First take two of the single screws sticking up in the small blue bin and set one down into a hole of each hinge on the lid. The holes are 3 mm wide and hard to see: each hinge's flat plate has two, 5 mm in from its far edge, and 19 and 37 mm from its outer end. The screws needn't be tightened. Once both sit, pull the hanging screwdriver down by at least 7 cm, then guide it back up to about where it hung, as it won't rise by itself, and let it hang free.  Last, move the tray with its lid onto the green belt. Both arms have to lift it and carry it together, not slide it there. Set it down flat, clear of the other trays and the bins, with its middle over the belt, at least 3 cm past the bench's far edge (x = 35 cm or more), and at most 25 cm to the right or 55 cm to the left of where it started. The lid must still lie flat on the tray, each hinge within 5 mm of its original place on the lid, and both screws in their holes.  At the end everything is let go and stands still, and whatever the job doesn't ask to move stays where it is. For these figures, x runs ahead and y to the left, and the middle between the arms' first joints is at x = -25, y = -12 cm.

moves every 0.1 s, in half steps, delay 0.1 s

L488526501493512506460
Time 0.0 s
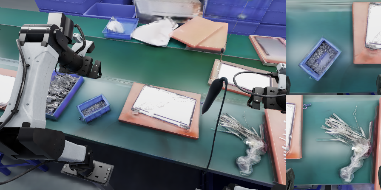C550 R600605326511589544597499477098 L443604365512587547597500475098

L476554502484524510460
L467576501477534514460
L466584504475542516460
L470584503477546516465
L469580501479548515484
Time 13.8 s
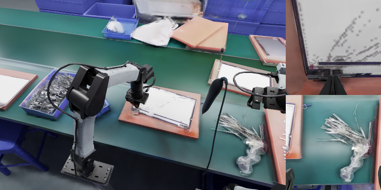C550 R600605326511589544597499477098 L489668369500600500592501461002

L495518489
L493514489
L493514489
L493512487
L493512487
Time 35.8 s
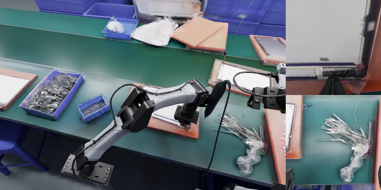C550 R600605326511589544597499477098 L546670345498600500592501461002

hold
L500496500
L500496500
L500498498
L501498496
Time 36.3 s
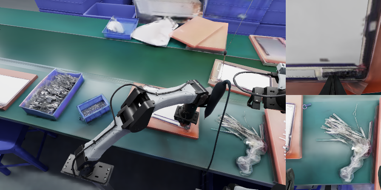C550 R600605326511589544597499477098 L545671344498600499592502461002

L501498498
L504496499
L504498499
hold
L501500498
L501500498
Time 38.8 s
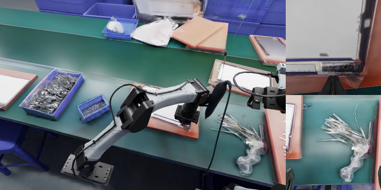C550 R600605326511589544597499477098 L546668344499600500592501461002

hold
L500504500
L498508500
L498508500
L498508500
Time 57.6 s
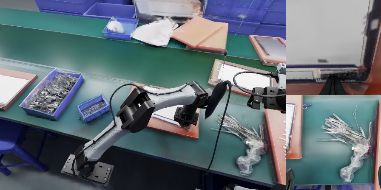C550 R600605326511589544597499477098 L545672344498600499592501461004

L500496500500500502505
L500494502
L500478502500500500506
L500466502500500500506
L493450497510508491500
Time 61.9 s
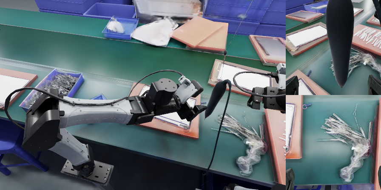C550 R600605326511589544597499477098 L550613340590523536537501407079

L566510499488500494500
L569504506492498494500
L553490506496498491500
L545484506498498490500
L538484505498498492500
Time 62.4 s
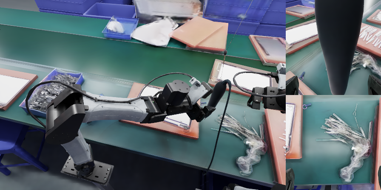C550 R600605326511589544597499477098 L560618342590525535537497407079

L538484505500500492500
L533490502
L527492502
L522490499
L520488499499500496483
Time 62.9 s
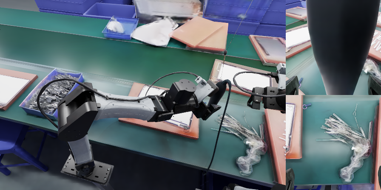C550 R600605326511589544597499477098 L566619344590524535537497407079

L520486499499500496483
L523490501499498496490
L520494499
L516498496498500499460
L511496495498500499460
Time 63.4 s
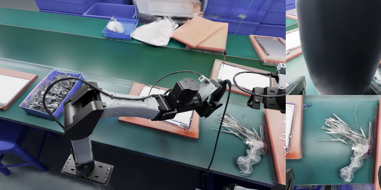C550 R600605326511589544597499477098 L569619345591524535537497407043

L507492494499498496460
L505492495497500497467
L505492495497500497467
L505492495497500497467
L505492495
L505492495
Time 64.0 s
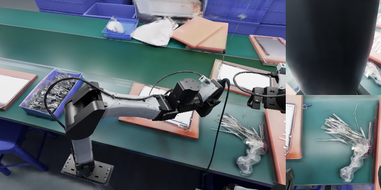C550 R600605326511589544597499477098 L569619345590524536538496407034

L505492495
L503492497
L501492498
L500494500
hold
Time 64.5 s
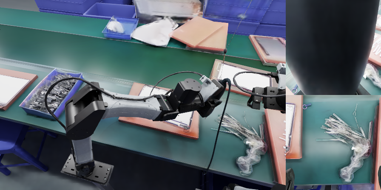C550 R600605326511589544597499477098 L570618345591523535537495407034

hold
L497524505504500501490
L494550510507500503490
L494550510
L490572511505500505490
L488584511504500509490
L486592511505500511490
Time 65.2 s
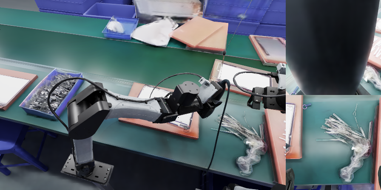C550 R600605326511589544597499477098 L570620345592518535537495407034

L486582511503498514490
L485578514503498514490
L483572514503498514490
L483574514501498514490
L481576515502498516490
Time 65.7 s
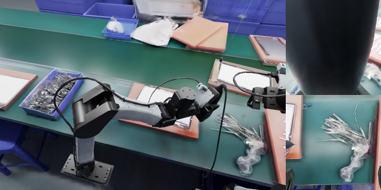C550 R600605326511589544597499477098 L570626345592516536537497407034

L483576514502498516490
L480576513502500516490
L480578513500500516490
L480576511500500516490
L481570508500500516490
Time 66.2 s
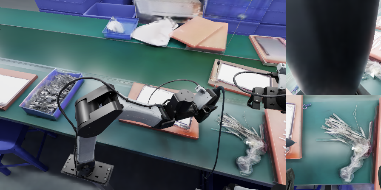C550 R600605326511589544597499477098 L570629347592516537537498407034

L483564506500500516490
L483560506498500517490
L483560506498500517490
L483560506498500517490
L483560506498500517490
L485556506498500517490
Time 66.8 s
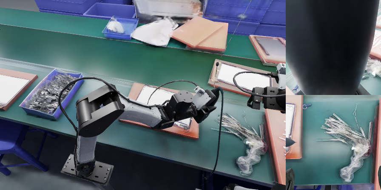C550 R600605326511589544597499477098 L569632347591517537537499407034

L490544502499500513490
L494530499498500511490
L497516497497500507490
L498508499
hold
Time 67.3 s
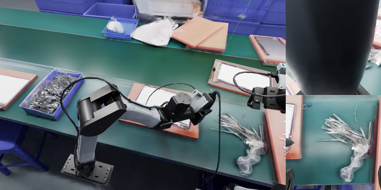C550 R600605326511589544597499477098 L568637348590522537538501407034

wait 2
L502496500
L502494500
L500494500
L502494500
L502494500
L502494500
L500466498
L500440498
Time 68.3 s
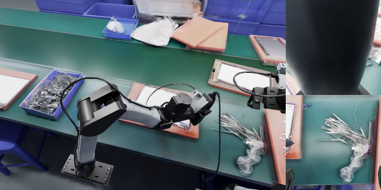C550 R600605326511589544597499477098 L568639348590524537538501407034

L500412498
L500382500503500493490
L500360500506500488490
L500350500507500484490
L500376500507500484490
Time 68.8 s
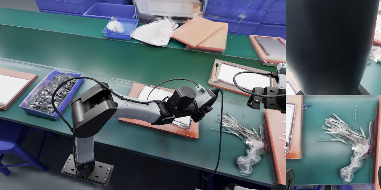C550 R600605326511589544597499477098 L567630347588530536537501407034

L500404500507500484490
L500428500507500486490
L500436500505500486490
L502436500505500486490
L500436500505500486490
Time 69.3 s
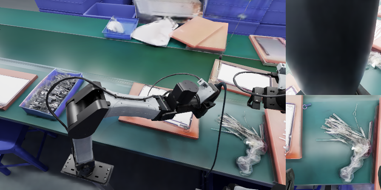C550 R600605326511589544597499477098 L567625347588530536537501407034

L502438500507500484490
L502444500507500484490
L504456501505500486490
L504468501504500489490
L504480501503500493490
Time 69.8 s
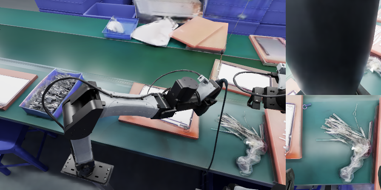C550 R600605326511589544597499477098 L567619347590525536538501407034

L502490500
L502494500
hold
hold
hold
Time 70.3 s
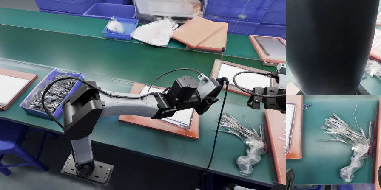C550 R600605326511589544597499477098 L567618347590524537538501407034

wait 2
L500502500500500500540
L500502500500500500540
L500504500500500500535
L498512500
L498518500
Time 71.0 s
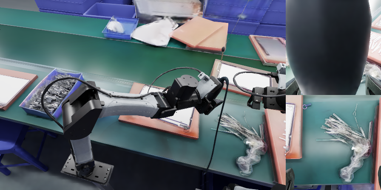C550 R600605326511589544597499477098 L568615348591521537538501407074

L498520499497500507500
L498520499497500507500
L498520500497500507500
L480514492
L463508484
L436500474
